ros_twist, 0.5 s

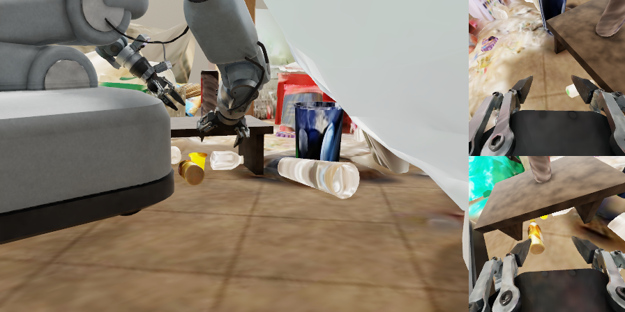R 226 -142 97, 36 67 -65, 78 -60 -17, 83. L 382 207 148, 44 -58 -69, -84 -53 -9, 75. Camera -665 -1102 339, 69 70 -21, 71 -70 1

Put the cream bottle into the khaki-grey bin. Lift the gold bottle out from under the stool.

right_twist: {linear: {x: -0.064, y: 0.049, z: -0.052}, angular: {x: -0.01, y: 0.18, z: 0.40}}
right_gripper: {position: 0.082}
left_twist: {linear: {x: -0.040, y: -0.008, z: -0.072}, angular: {x: 0.14, y: 0.09, z: -0.92}}
left_gripper: {position: 0.075}
